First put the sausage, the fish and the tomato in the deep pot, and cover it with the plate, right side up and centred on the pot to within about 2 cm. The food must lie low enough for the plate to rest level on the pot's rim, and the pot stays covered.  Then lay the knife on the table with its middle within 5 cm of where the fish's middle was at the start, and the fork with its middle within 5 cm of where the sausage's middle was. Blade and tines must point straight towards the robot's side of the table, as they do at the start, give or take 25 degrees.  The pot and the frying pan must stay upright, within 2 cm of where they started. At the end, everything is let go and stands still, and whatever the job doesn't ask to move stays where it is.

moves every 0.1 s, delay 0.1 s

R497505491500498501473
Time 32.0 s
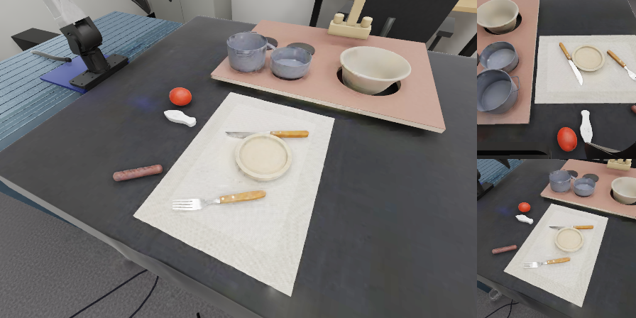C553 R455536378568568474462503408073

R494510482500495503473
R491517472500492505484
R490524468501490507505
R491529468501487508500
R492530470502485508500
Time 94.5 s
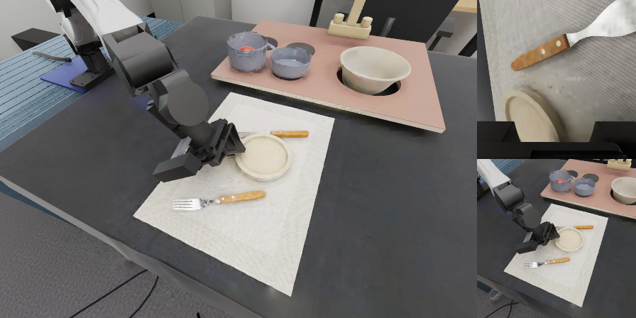C553 R498589322561578485424562519026

R501497500
R501497500
R501496500
R501496500
R501496500
R501496500
R501496500
R501496500
R501496500
R501496500
R500500500500499500500
R500503500
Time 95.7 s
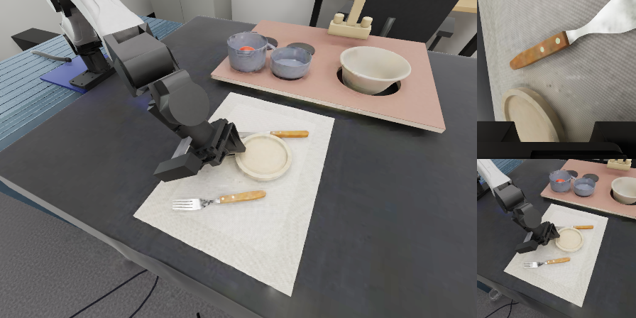C553 R498589323561578486424563519026

R500504500
R499506500500500501496
R499510500501500502500
R499511500501500502492
R499512500
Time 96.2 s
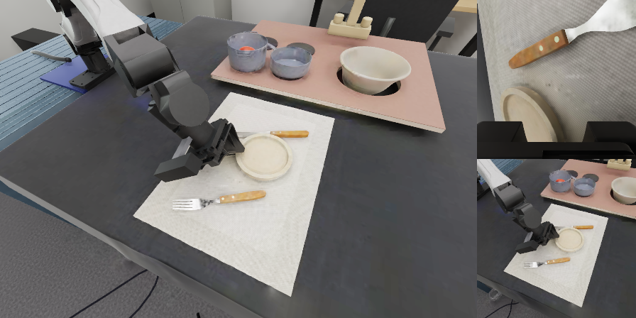C553 R498589323561578486424563519019

R499512500
R499512500
R499512500
R499512500
R499512500
R499512500
R499511500
R499509500
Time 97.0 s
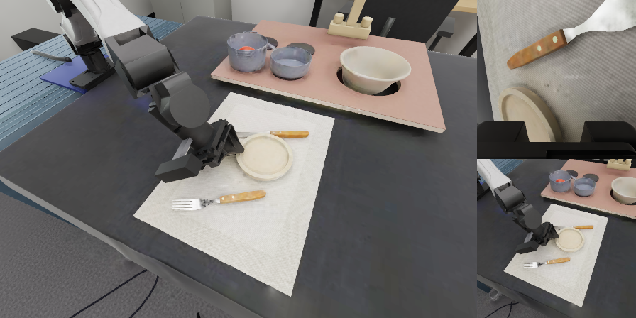C553 R498590323561578486424562519017

R499509500
R499509500
R498509500
R498508501
R497508501
R497508502
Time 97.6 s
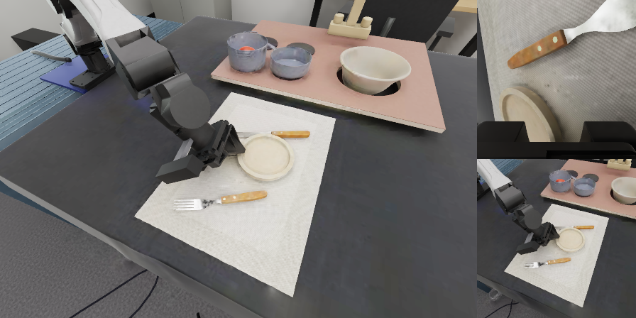C553 R498590323562577487425563519017

R497508502
R497507502
R497507502
R497507502
R497507502
R497507502501500502483
R497507502501500502483
R497507502501500503488
R497507502501500503488
R496507502501500503488
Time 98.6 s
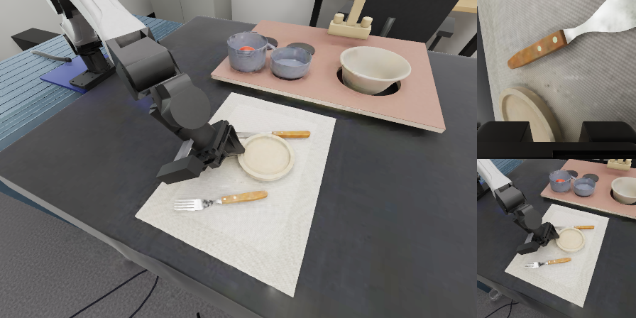C553 R499590322563577487425564519013

R495507503501500503490
R495507503501500503490
R495507503501500503490
R495507503501500503490
R495507503501500503490
R495507502501500503490
R495507502501500503490
R495507502501500503490
R495507502501500503490
R495506503501500503490
R496506502501500503490
R496506502501500503490
R496506502501500503490
R496506502501500503490
R495498502501500503490
R495490502501500503490
R496482502501500503490
R496474502
R497466502
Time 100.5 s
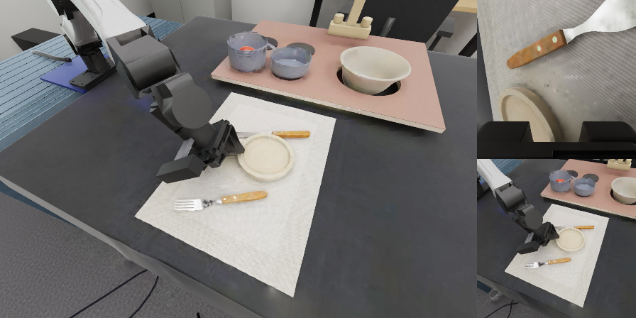C553 R498590323559580487423561520013

R500458500
R504453499499500496490
R508449496498500493490
R511450495497500491490
R514451493496499489490
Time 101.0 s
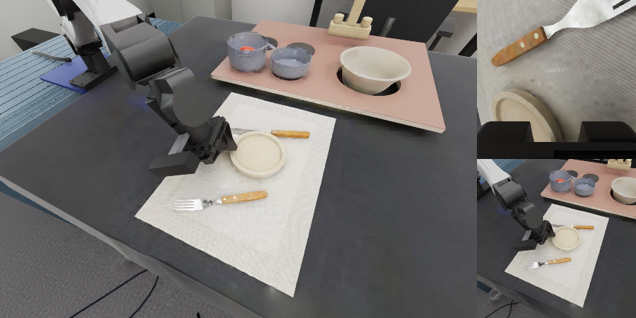C553 R494589325551586490417552523012

R516452492495499488490
R518453491495499487490
R518453491495499486490
R519453491495499486490
R518455491495499487490
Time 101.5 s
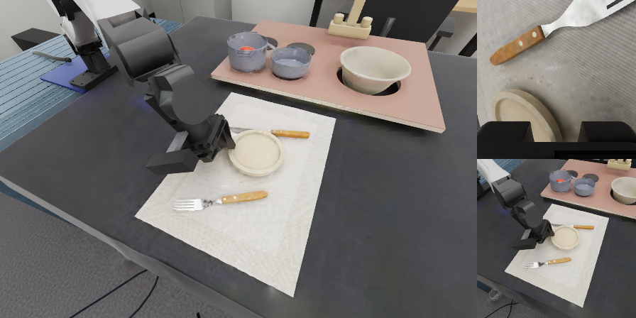C553 R494587325551586490417552522012

R516459492495499488490
R511467494496500490490
R506477497497500494490
R503483498498500496490
R501492500
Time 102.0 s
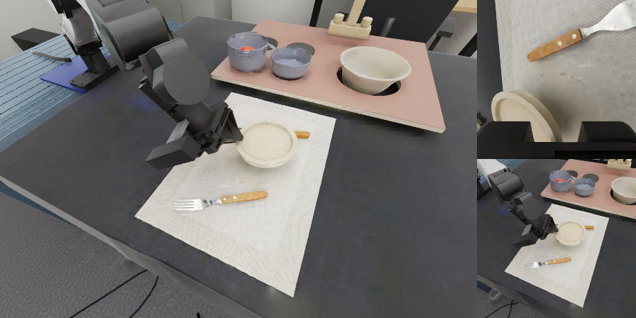C553 R498578323560579488423561519012

hold
R498505501
R497506501
R497505501
R498504501
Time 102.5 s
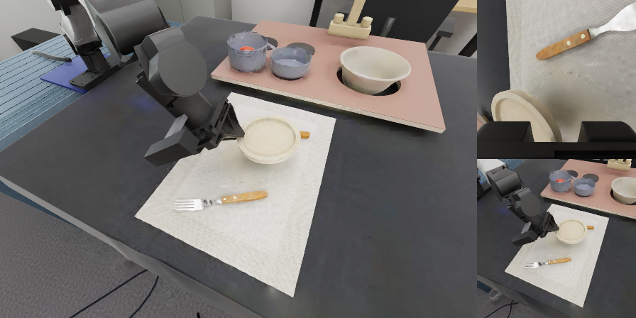C553 R498577323561579487424562519012

R499503501
hold
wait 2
R499492507500499501490
R498484515500497501490
R496474524500495501490
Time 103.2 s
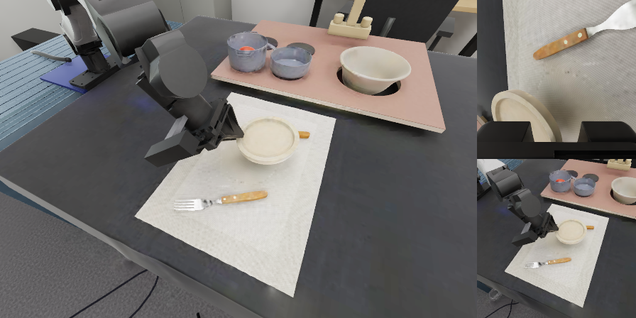C553 R498577324560579488423561519012

R496466532500492501490
R497463537500491501490
R497465538501490501490
R495470540502490502490
R493474540503490503490
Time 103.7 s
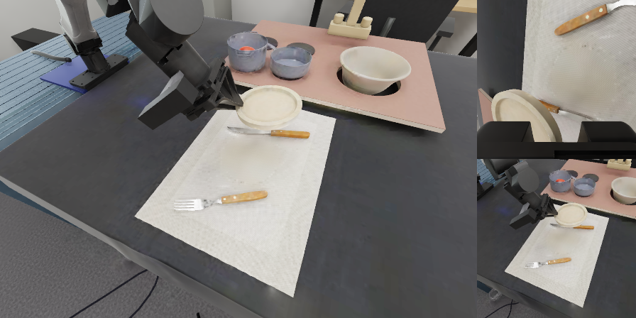C553 R498561334562578491423563511012

R492477542504490504490
R492478544504489503490
R492481547503489503490
R492483549502489502490
R492491551503489502490
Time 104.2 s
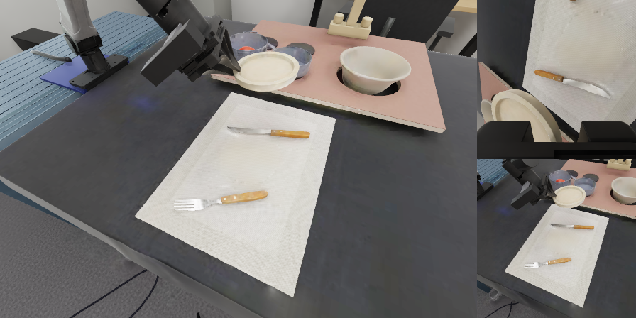C553 R496552349561580499421561504012

R493497551503489502490
R494503550503490502490
R495506548502490502490
R497505546501490500490
R500502544499491498490
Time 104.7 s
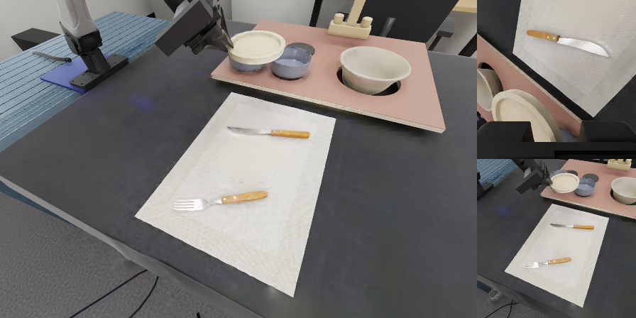C553 R492552369556582509418557496012

R500501543499491497490
R501500542499491497490
R502501541499492498490
R502502537500493498490
R501503527500495499490
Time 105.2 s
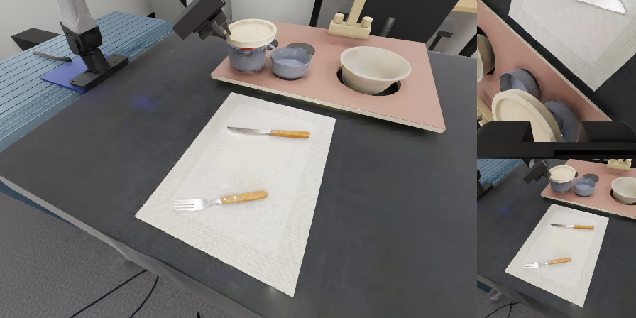C553 R490552388555582516419557486012

R501503522500497499490
R502502518500497499490
R501502517
R502502516499498499490
R501503514499498499490
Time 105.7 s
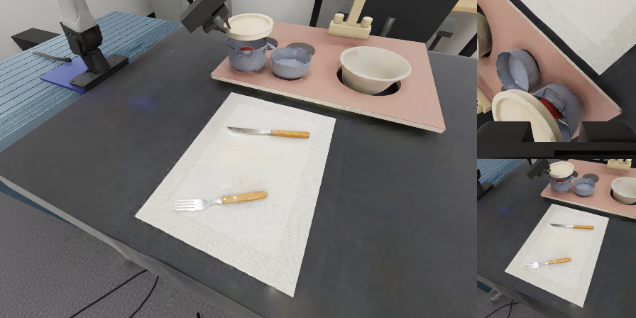C553 R489552396555581519420558482012

R501503511
R502503508499499500490
R502503507
R502503508499499500490
R501503507
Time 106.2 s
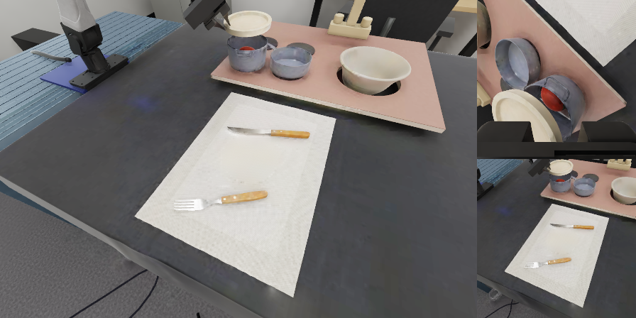C553 R489553400554581520421558480012

R501503505
R501503502
R502503500
R502503500
R501503500
R501503500
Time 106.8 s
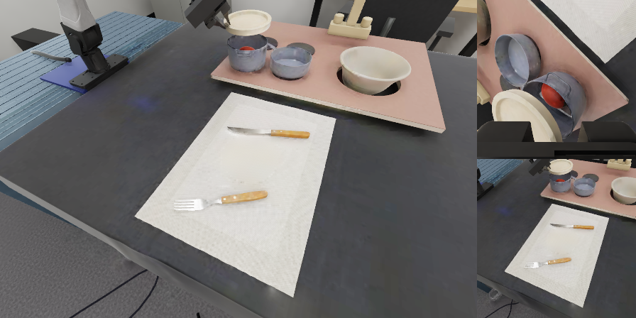C553 R489553401554581520421558480012

R501502500
hold
hold
hold
hold
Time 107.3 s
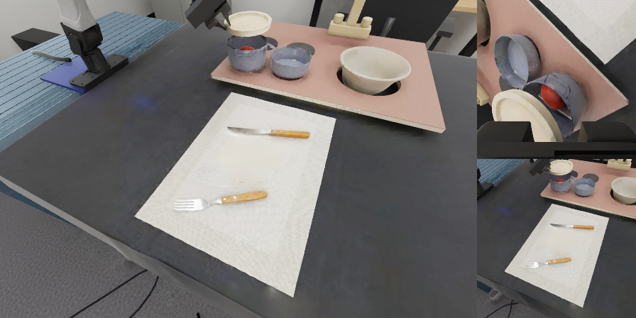C553 R489553401555581520421558480012

hold
R500507500
R500512500
R500513501
R500513501
R502510500
R502510500
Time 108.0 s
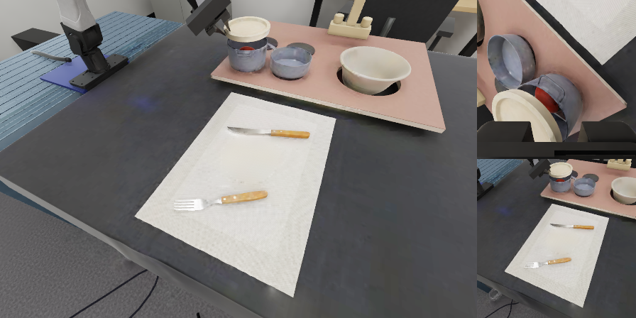C553 R489557401554582520421558480012

R501509500
R501509500
R501510500
R501510500
R501508500
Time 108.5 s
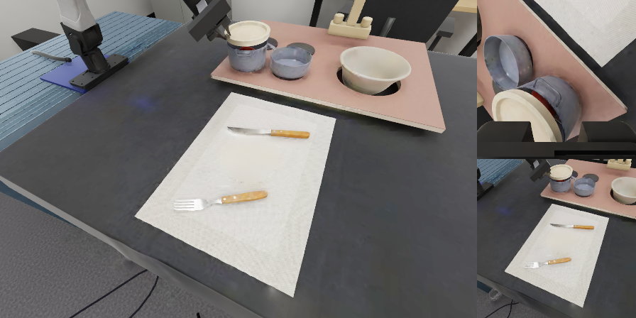C553 R489560401555581520421558480012

R501506500
R501504500
R500505500
R499505500501500501517
R499505500501500501517
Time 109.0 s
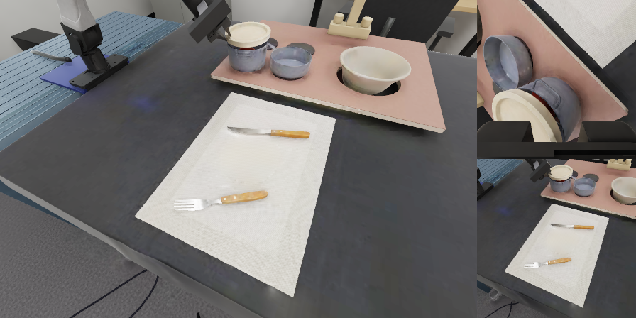C553 R489560401556581519422559480012

R499505500501500501516
R499504501
R498504501
R498504501
R498504501
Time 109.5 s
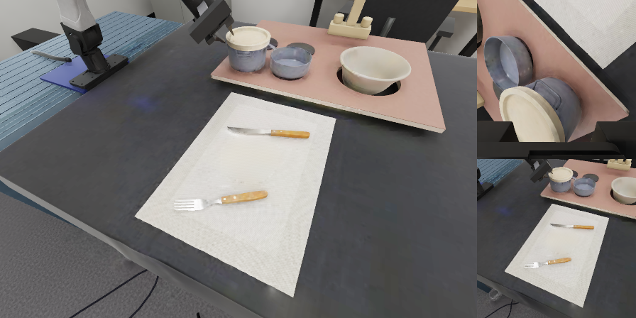C553 R489561401556581519422559480027

R499503500
R499502500
hold
hold
hold
R500502501
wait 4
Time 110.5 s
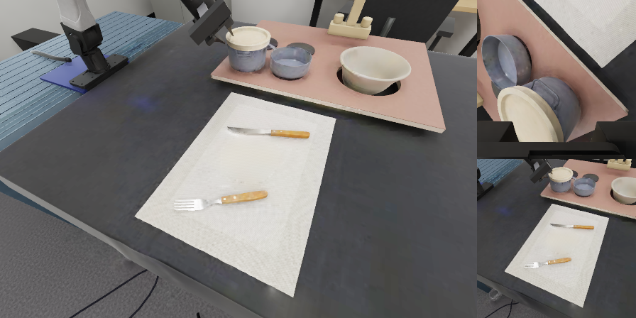C553 R489561402555581520421559480027

hold
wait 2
R497491498
R494482497
R493474493498498499500
R495466488496496497500
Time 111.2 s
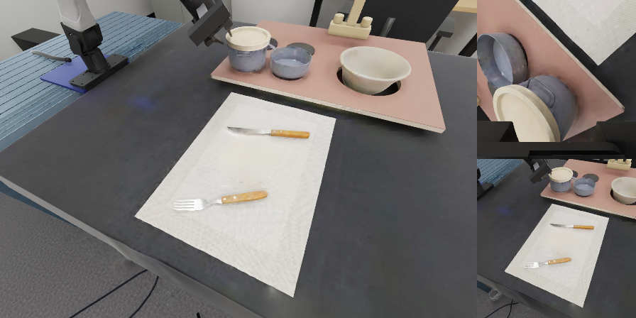C553 R488560402553582521420556480027

R502470475490492494500
R507479466485488492500
R512491461482484492500
R513502459480482494500
R512507459479481495500
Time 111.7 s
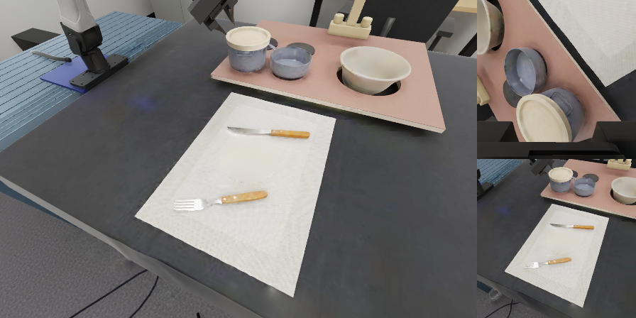C553 R492553390558580516429560463027

R512505458478481494500
R513503457477481492511
R514504456477481492511
R515508456476481491507
R517510455476481491500
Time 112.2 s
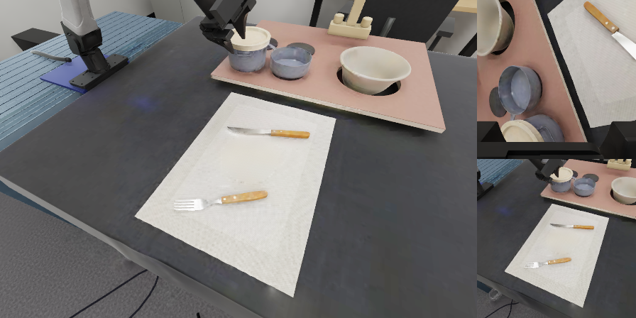C553 R497558375561578512446552434039

R519512456476481490500
R521511455476481489500
R522510455476481488500
R523509455476481488500
R524509455476481487500
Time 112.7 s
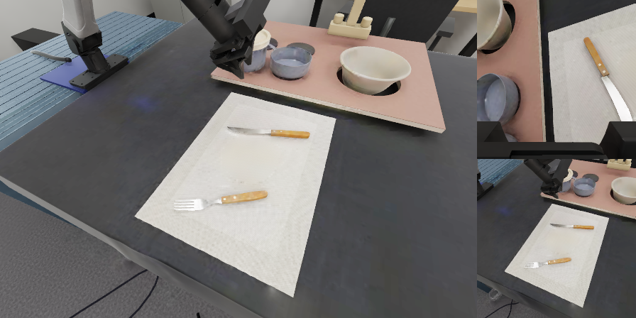C553 R501566362564576508464540416038

R524508456475481487500
R524508456476481487500
R524506459477482487500
R521501466481485489500
R518499471483487490500
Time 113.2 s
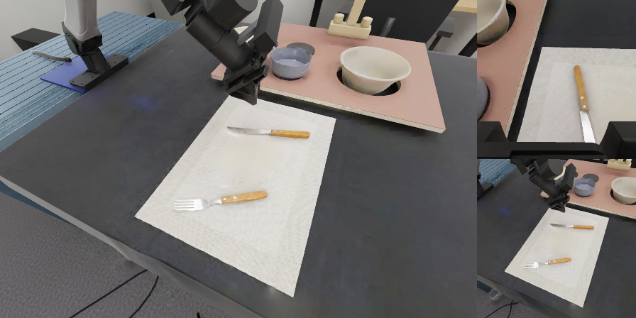C553 R507575348570571507486523404038

R517496475485488491500
R516495477486490491500
R513496478487491492500
R511497480489493493500
R511497482490494494500
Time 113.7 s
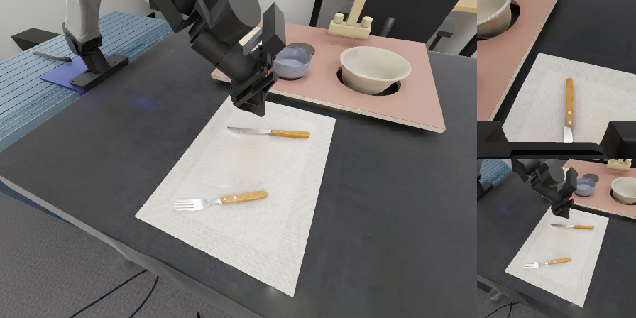C553 R510577342574567507498513401038

R511496483491495494500
R510495484492495494500
R510495484492495494500
R509495485493496495500
R508494487494497495500
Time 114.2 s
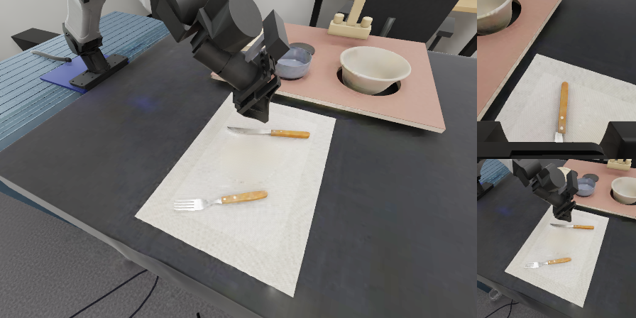C553 R512578339575566507503507400038

R506493490495498496500
R506493492495499496500
R506493492496499496500
R505493492496499496500
R504494494497500497500
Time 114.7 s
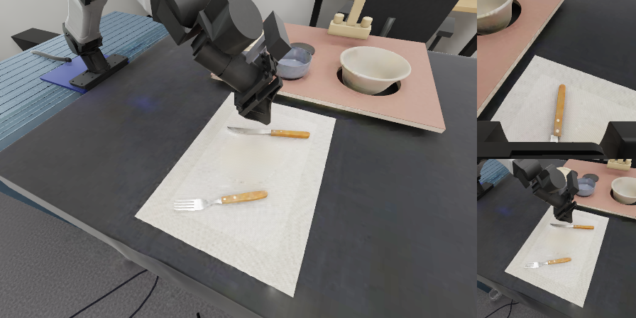C553 R513578338576564507505504400038

R503495495498500498500
R502497497
R501498498
hold
R499502501
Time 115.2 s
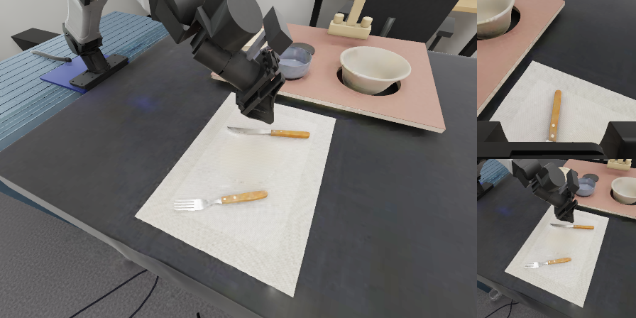C553 R514576336578563506505502400038

R499503501
R499502501
R499502501
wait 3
R506507501500503501500
R513514501500506502500
R518521501500508503500
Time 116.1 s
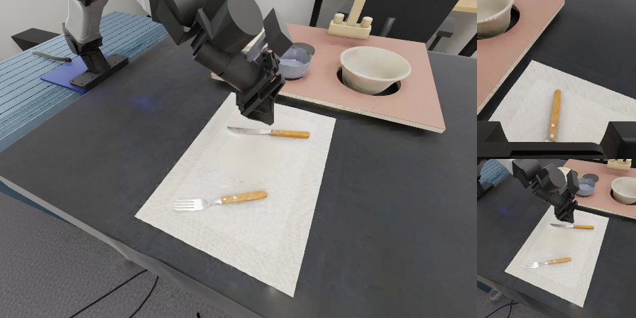C553 R514578336577563505504503400038

R519523501500509503500
R517519504500508503500
R514514503499507501500
R510508499499506500500
R508506497499505500500
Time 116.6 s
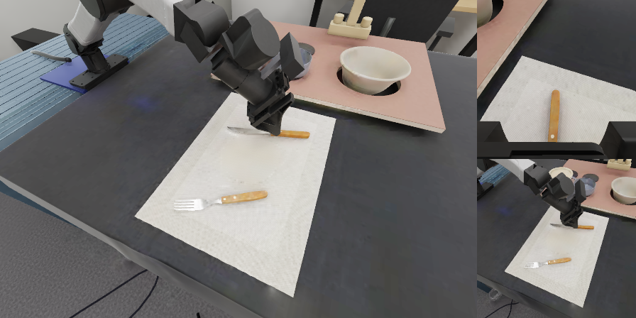C553 R520587337575566500497503400038

R508506496499504499500
R507507498499503500500
R505508500
R506508501
R505506501
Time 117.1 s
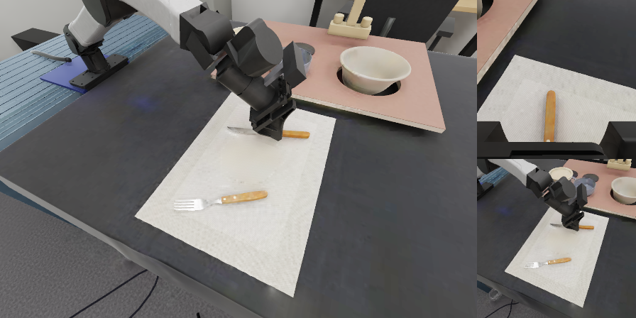C553 R521590336574567498495503400038

R506503502
R505501502
R506499502
R505498502
R505499502
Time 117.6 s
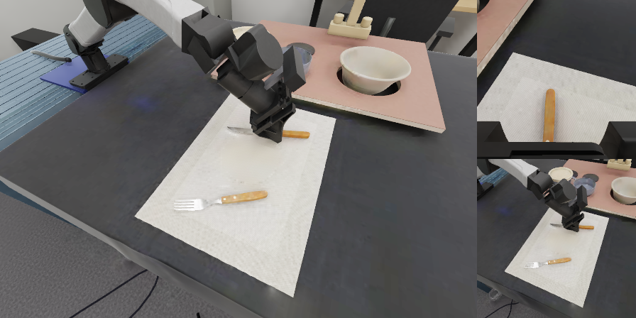C553 R521591336574567498494503400038

R504499502
R504499502
R502500501
hold
hold
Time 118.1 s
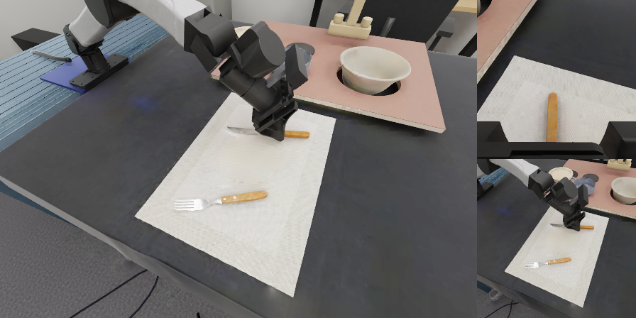C553 R522591336575566497494502400038

R498501499
R498502499
R498501500
R498501500
R499502500
R499502500
hold
R499501501500500500462
R499501501500500500462
R499501501500500500476
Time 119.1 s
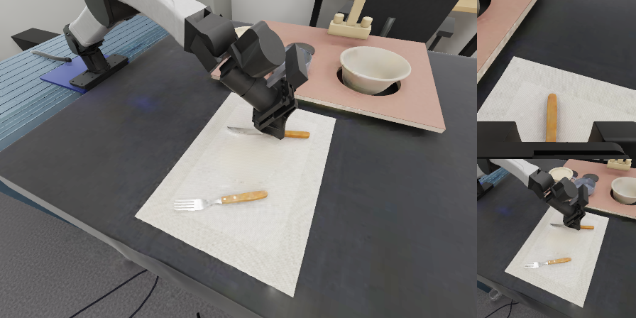C553 R523591336575566497494502400012

R499499500500500500489
R498499501500500500489
R498499501500500501489
R498500501
R498500501
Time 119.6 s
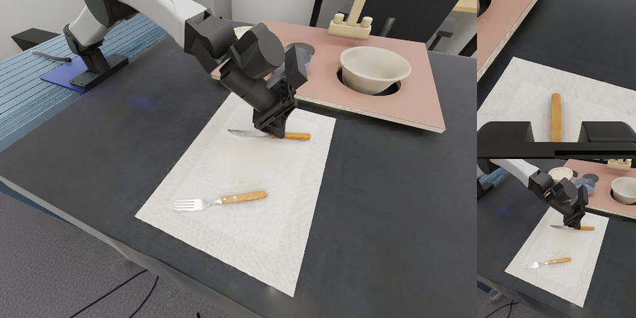C553 R523591336576565496494502400012

R498500501
R498500501
R498500500
R498499501
R498500501
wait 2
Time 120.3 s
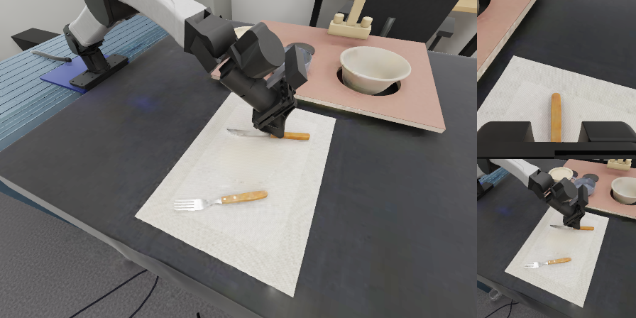C553 R522591336575566497494502400012

R496489501500502500490
R493477502500503500490
R485467504500505500490
R480457505500506499490
R475455505499507496490
R474454504497508493490
R473461504495507491490
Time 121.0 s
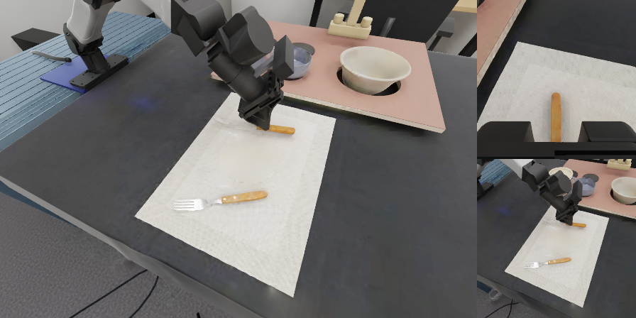C553 R510586342568573495487506401012

R476467500494507489490
R477472497493507488490
R477474494493508488490
R477473495493508488490
R478471495492507487490
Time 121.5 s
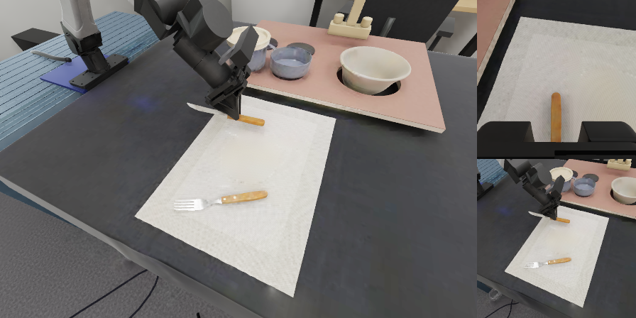C553 R492586348565575490479506402012

R479470496492507487490
R478471496492507487490
R478473496492507488490
R476475497493507488490
R475476498493507489490
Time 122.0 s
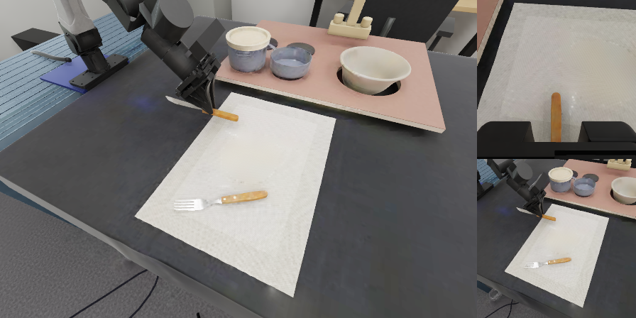C553 R476584351566574484472504404012

R474478498493507489490
R476482498493506489490
R479486497493506490490
R491486494493504490490
R498492492494503490490
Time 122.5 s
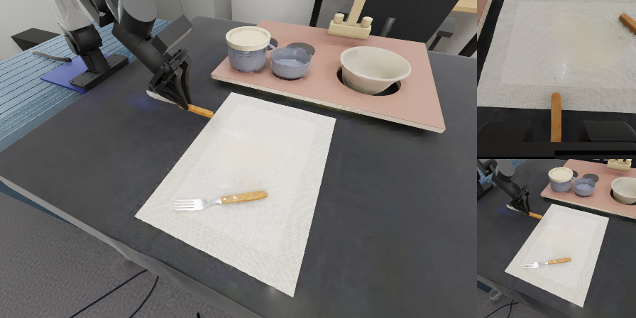C553 R461584355565573479465504406012

R502496491493502490490
R504496491494502490490
R506497492494501491490
R511494490493501490490
R512495489493501490490
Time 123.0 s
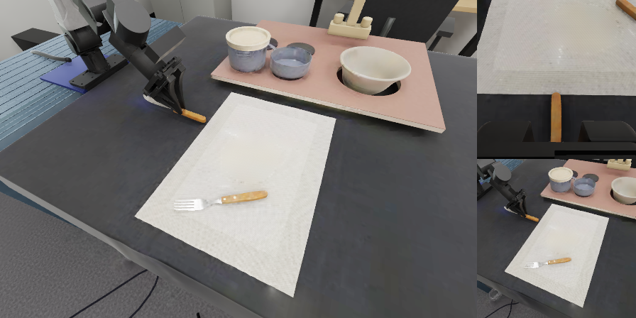C553 R458588356565572477463503407012

R511497490494501491490
R510499491495501492490
R510501491496501493490
R509503492497501493490
R509503492497501494490
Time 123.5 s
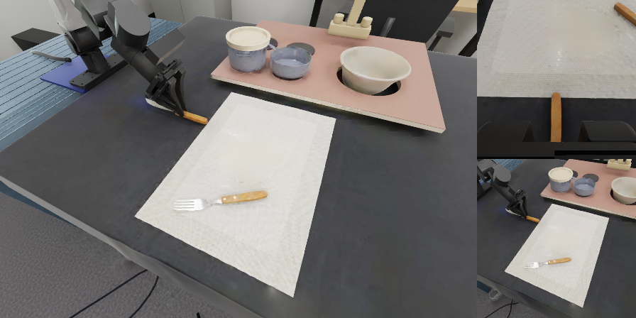C553 R459590355567570475463502407012

R508502493496501494490
R506501494497501494490
R505500495497500495490
R505499496498500495490
R505499496498500496490
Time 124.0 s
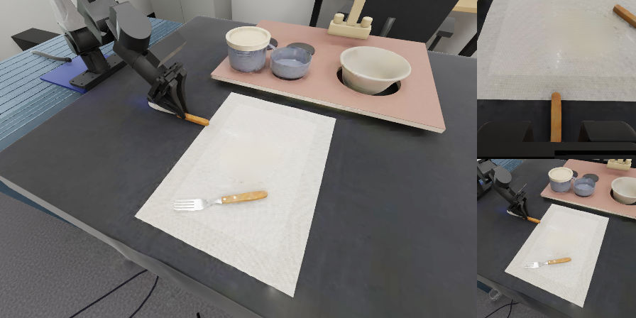C553 R460591354568569474463502407012

R504500496498501496490
R504499496498501496490
R503499497499500497490
R503498497
R502498498
